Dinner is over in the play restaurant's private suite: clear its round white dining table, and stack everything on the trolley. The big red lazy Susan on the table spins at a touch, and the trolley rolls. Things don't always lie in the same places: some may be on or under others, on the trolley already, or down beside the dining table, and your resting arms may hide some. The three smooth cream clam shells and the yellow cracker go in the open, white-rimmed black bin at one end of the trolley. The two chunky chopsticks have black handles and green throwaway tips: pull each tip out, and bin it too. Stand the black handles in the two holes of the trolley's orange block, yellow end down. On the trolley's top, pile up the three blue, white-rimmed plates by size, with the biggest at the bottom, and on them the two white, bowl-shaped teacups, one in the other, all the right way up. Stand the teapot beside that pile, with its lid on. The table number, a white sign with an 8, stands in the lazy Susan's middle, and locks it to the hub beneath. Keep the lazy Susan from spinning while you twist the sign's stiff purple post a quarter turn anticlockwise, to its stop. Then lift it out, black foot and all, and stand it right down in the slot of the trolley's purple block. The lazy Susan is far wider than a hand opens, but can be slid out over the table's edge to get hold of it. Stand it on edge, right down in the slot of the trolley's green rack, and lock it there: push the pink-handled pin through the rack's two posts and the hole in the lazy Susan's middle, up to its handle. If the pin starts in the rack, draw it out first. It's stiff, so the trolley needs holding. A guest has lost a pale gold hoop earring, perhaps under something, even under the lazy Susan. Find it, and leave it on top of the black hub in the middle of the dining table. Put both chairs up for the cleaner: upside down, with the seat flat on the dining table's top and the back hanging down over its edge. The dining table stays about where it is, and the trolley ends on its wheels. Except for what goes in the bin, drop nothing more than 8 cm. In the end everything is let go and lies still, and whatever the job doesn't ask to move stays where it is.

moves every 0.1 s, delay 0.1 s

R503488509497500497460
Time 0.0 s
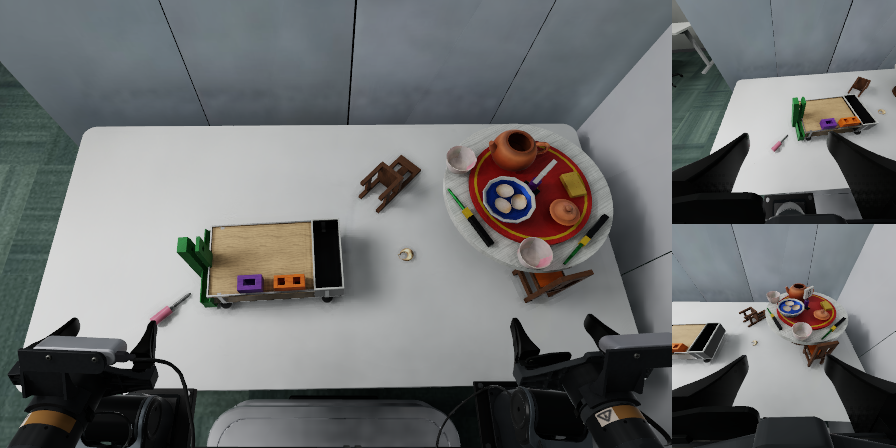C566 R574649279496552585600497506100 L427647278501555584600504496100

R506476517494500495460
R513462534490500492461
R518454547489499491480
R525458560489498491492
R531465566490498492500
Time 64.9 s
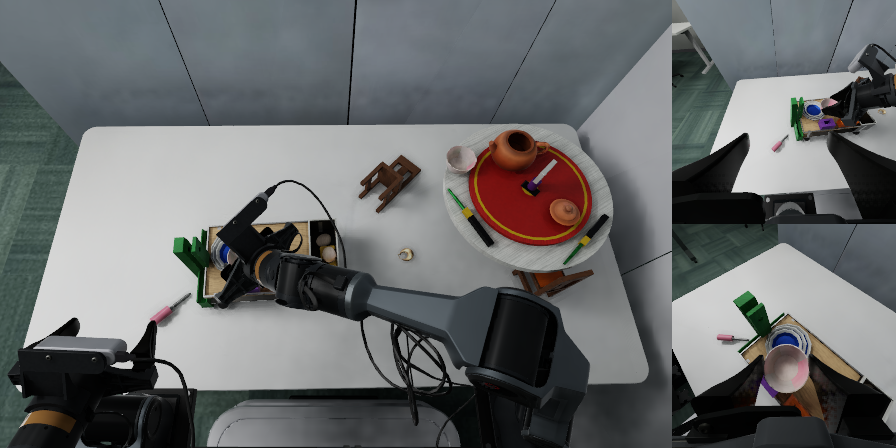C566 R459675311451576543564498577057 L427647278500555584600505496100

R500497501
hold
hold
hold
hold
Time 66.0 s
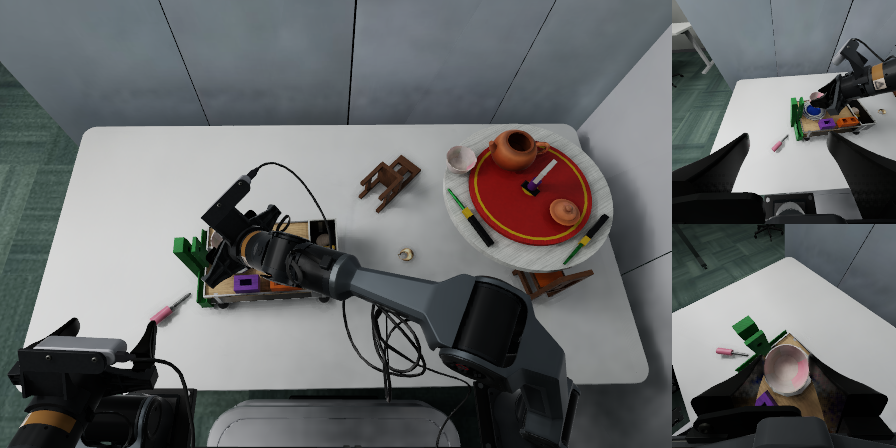C566 R451676319446573542560498580057 L427647278500555584600505496100

R500520501
R501514501
R503512501
R503512501
R503512500
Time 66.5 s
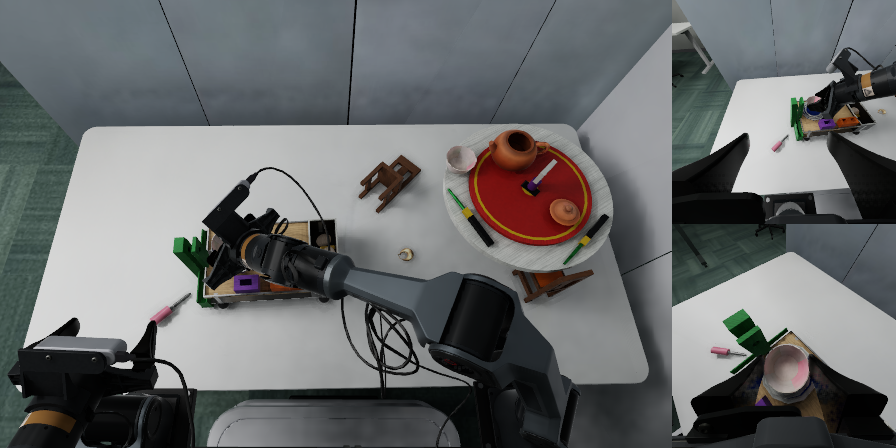C566 R450679319445573541559499581057 L427647278500555584600505496100

R503512500
R503510500499500498514
R503507500499500499509
R501503500
R501502500
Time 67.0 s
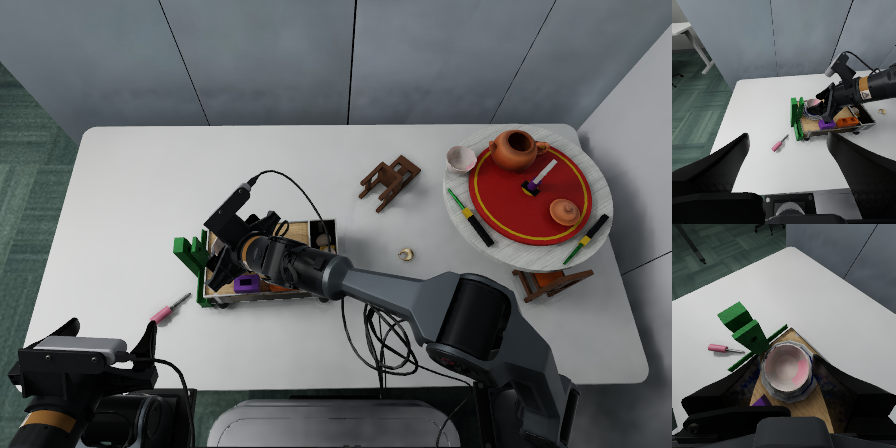C566 R450682319446574540559498581067 L427647278500555584600505496100

hold
hold
hold
hold
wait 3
R500489500
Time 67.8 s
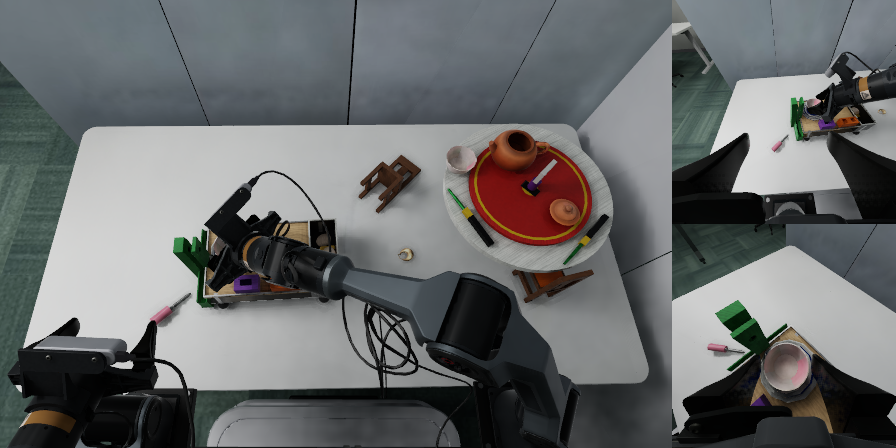C566 R451682319446574540559499581066 L427647278500555584600505496100

R501478500
R513472508500504500500
R525466517499508500500
R546466529499513499500
R563471535497518498500
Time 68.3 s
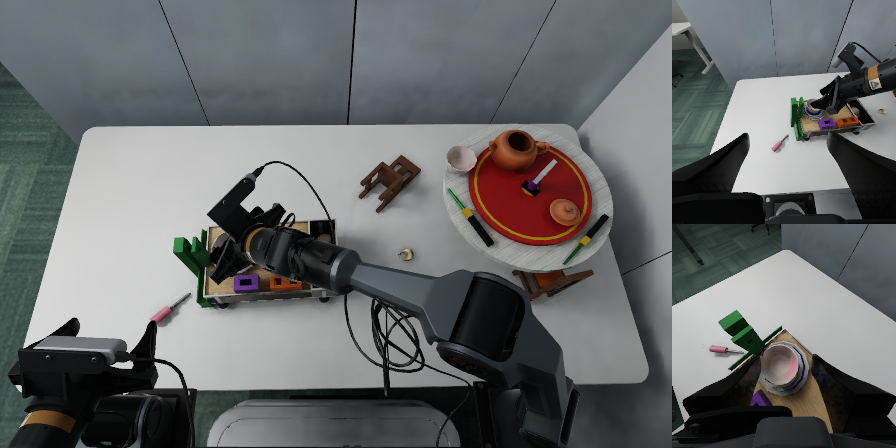C566 R455675321448575542562499579066 L427647278500555584600505496100

R575477535496521498500
R579479532496522498500
R581480527497522497505
R583480524497522497505
R584482521497522497500
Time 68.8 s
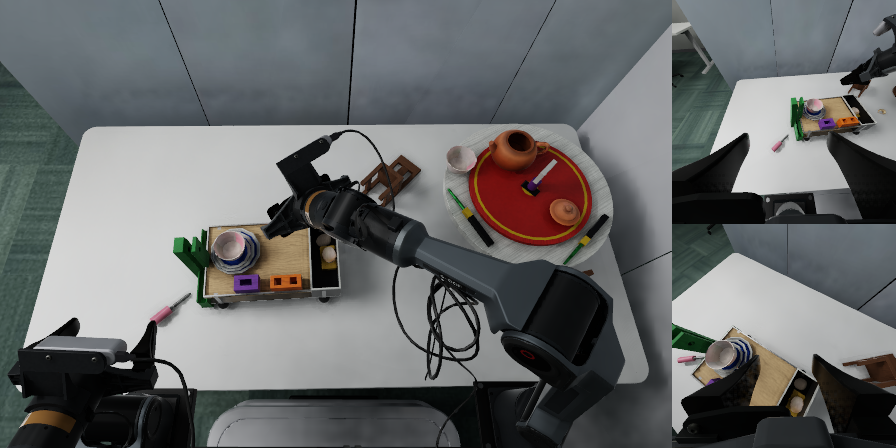C566 R483667335463578550581501559069 L427647278500555584600505496100

R585484519497523497500
R585488522497525498500
R584491526498527498500
R583493530498528498500
R582495533497529497500
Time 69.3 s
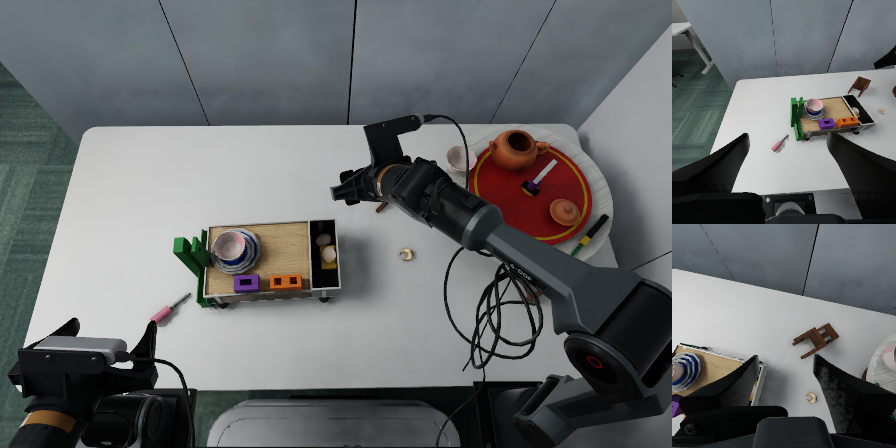C566 R516662346482581556596501528070 L427647278500555584600505496100

R582495531497529497500
R582494530498529498500
R573495524498526498500
R566496518498523498500
R551497511498518498500
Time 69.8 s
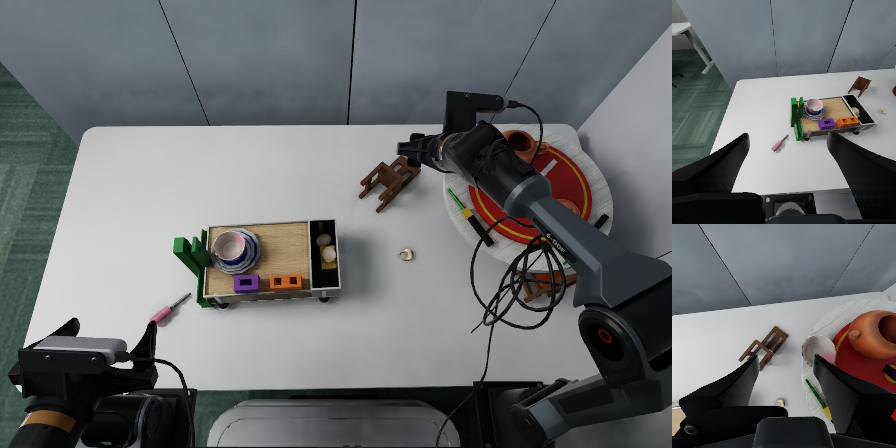C566 R548661359505584555600500490070 L427647278500555584600505496100

R539497507499514498500
R523497504499509498500
R512497503500505498500
R506497502
R504497501
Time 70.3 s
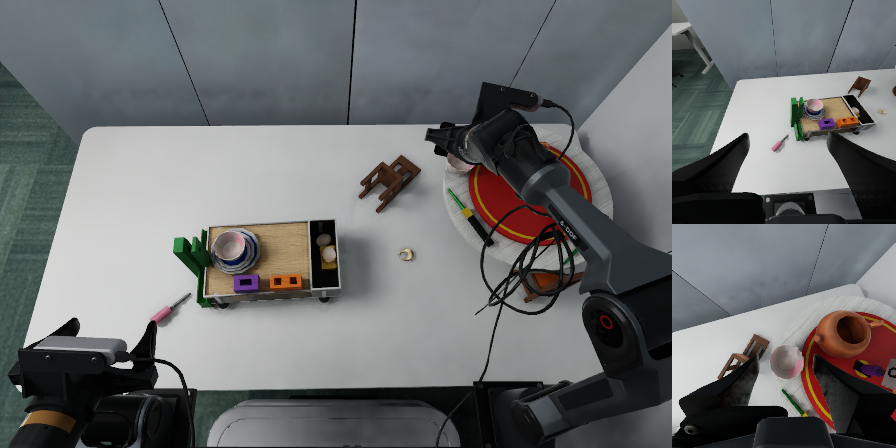C566 R559661362513584552597499476070 L427647278500555584600505496100

R504497501
R504497501
R503498501
R502499500
hold
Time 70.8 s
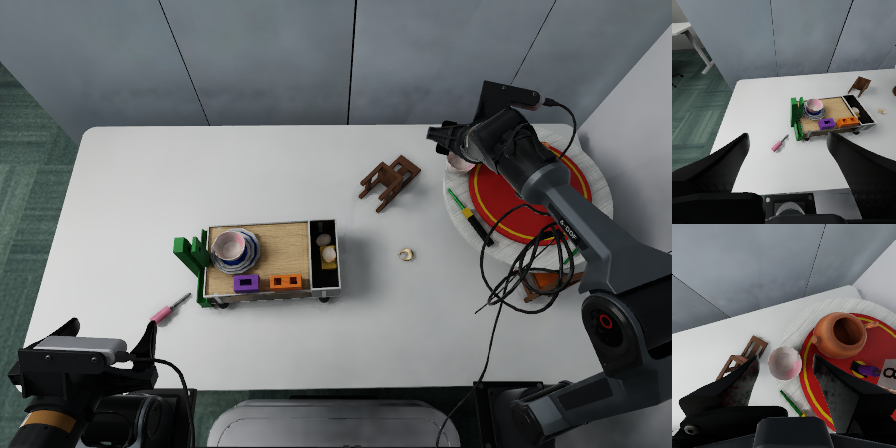C566 R560660363515584552597498475070 L427647278500555584600505496100

hold
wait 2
R497507501
R494515502500499501500
R495516502
R495514501
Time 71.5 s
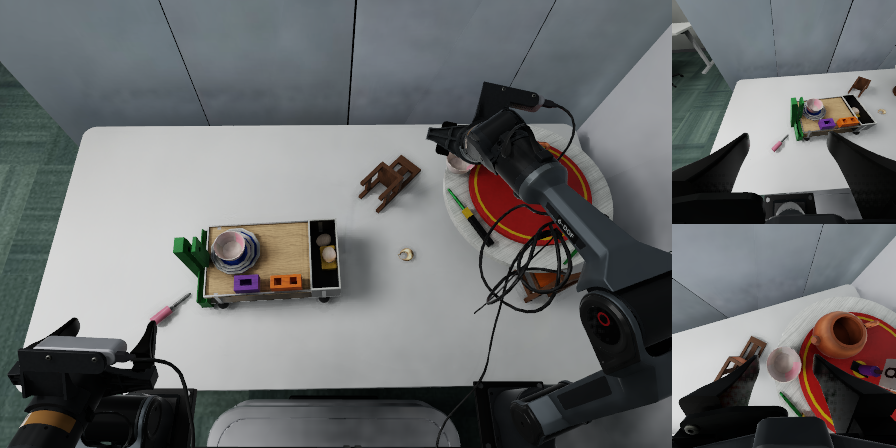C566 R560662363516584552597498474070 L427647278500555584600505496100

R497515501
R498518501
R498519501
R499518500
R499513500
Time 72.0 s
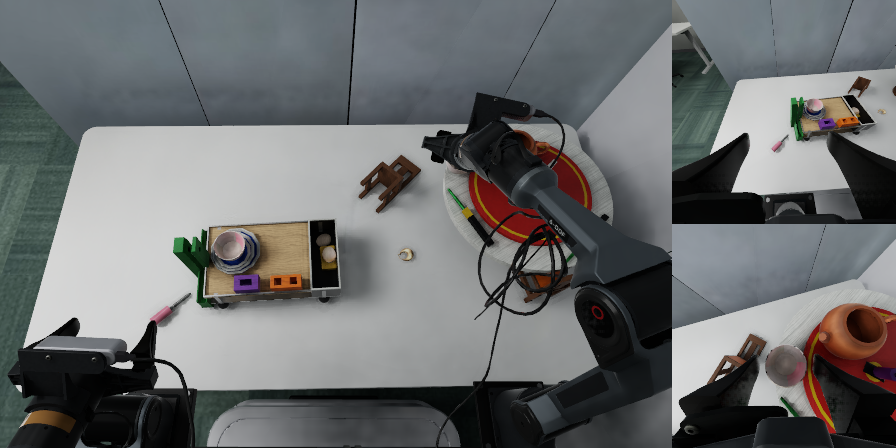C566 R559668363515584552597498475070 L427647278500555584600505496100

R499510501
R499506501
R499505500
R500504500
R500503500
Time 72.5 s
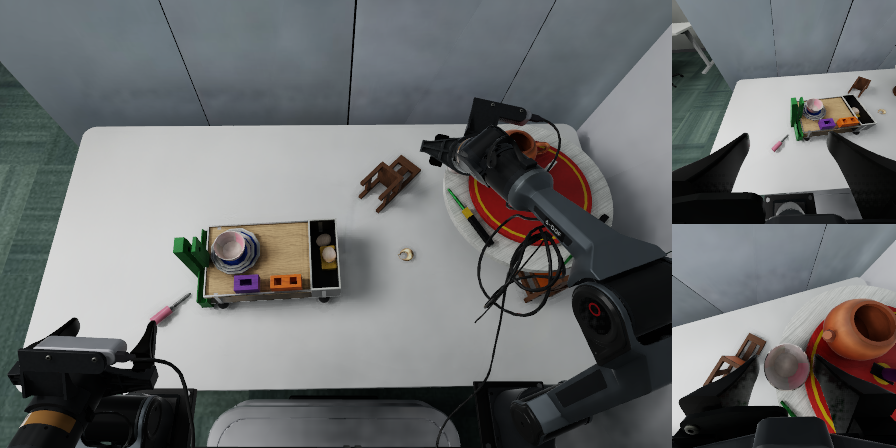C566 R559671363515584552597498475070 L427647278500555584600505496100

R500503500
R499503499
R499503499500500500495
R499501500500500500495
R500500500500500500492
R500500500500500500492
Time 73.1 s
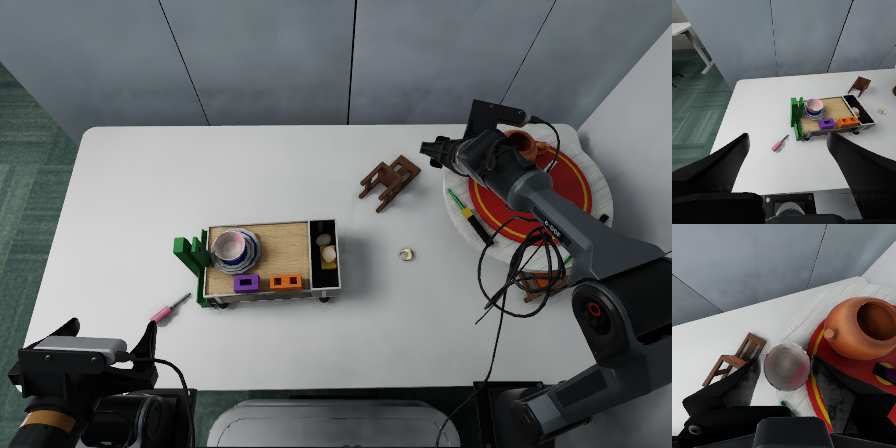C566 R559671363515584552597498475065 L427647278500555584600505496100

R500500500500500500492
R500500500500500500492
R500500500500500500492
R500500500500500500495
R500500500500500500495
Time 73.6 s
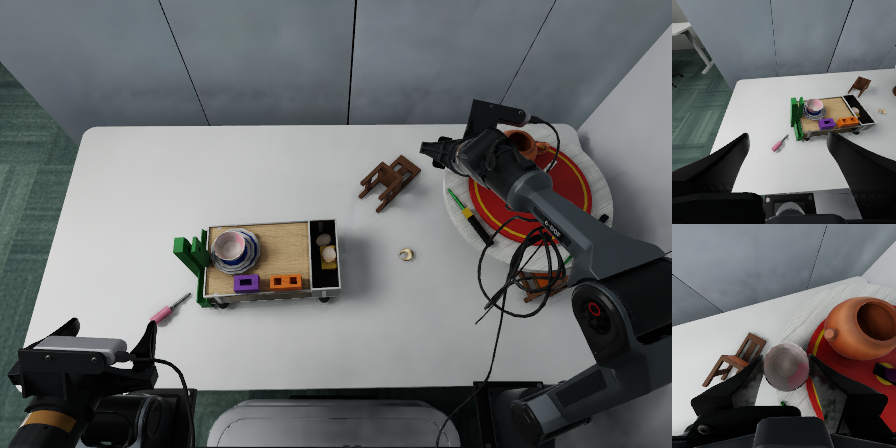C566 R559671363515584552597498475057 L427647278500555584600505496100

R500500500500500500506
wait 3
R499483500
R497466499500499500500
R471467498500490500500
R444475495499481501500
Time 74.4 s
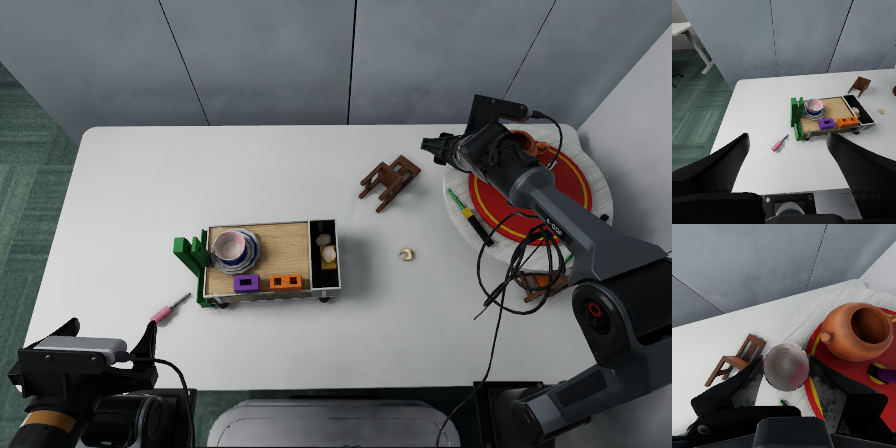C566 R559668363515584552597497476057 L427647278500555584600505496100

R422488491499474501500
R414496487498471500500
R413503481498471500500
R413503478498471500500
R414502473499471501500
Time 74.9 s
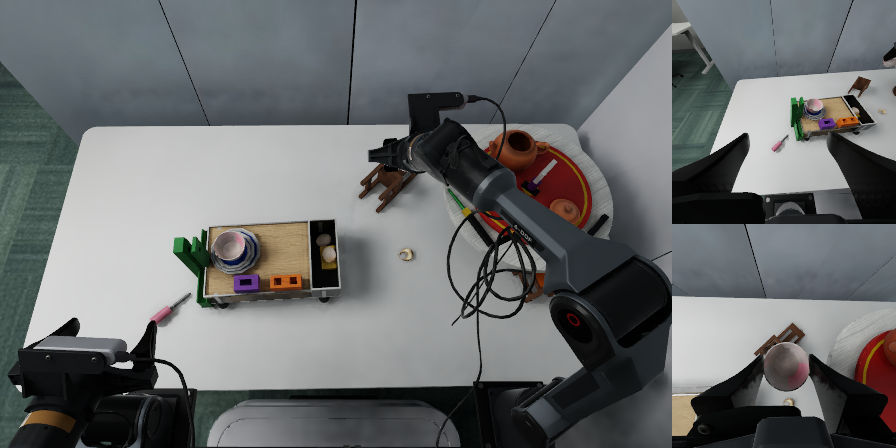C566 R529665358497585552599497511057 L427647278500555584600505496100

R414500470500470501500
R416500465500470502500
R417500461501471502500
R420500456501471503500
R421499452501471503500
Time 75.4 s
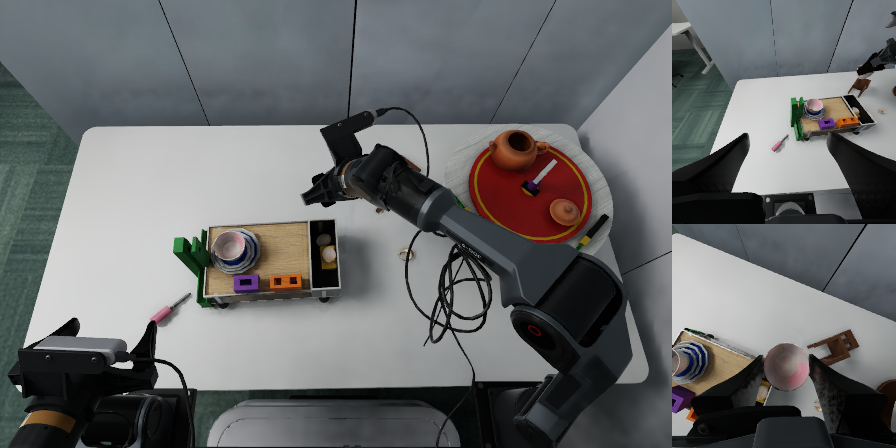C566 R497668344478586545587497549057 L427647278500555584600505496100

R425499448501472503500
R427498444502472503500
R437498447502475503500
R446497451502478503500
R460496462501483503500
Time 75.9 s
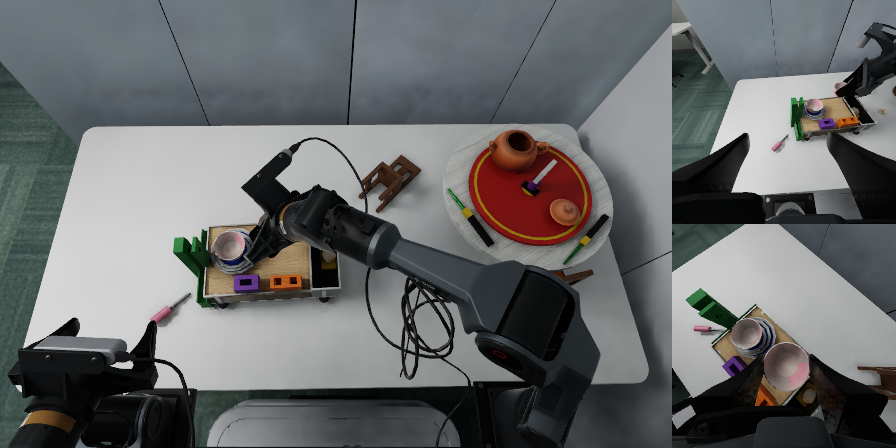C566 R470671322462586534562497578057 L427647278500555584600505496100

R469495470501487503500
R480493482500493503500
R488493491500496503500
R492493496500498503500
R494493497500499503500
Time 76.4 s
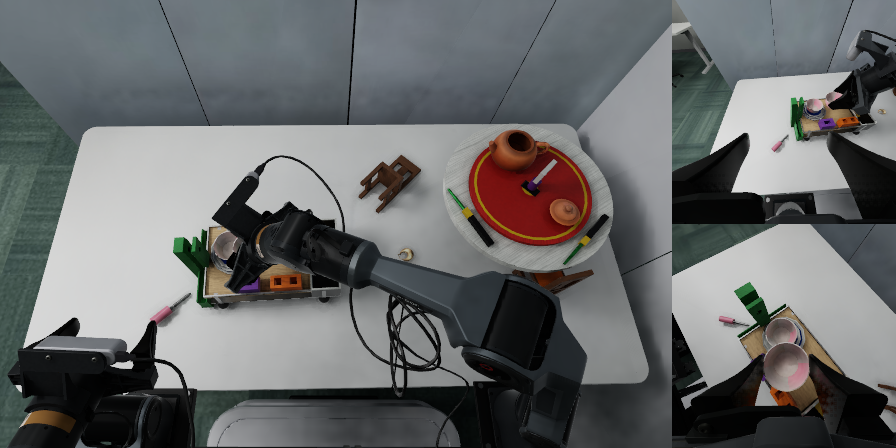C566 R462671313457586529552497586057 L427647278500555584600505496100

R494493498500499503500
R494493498
R495494498
R497495499
R498497499
